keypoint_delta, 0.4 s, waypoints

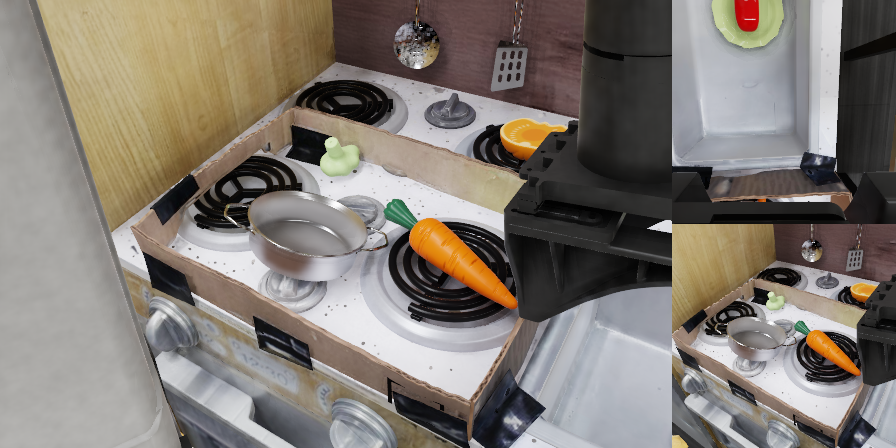R 105 263 244, 10 98 -15, -56 -7 -82, 41. Camera 340, -4 65 76, 100 7 0

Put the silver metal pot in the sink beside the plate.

R353483578501498515495503508
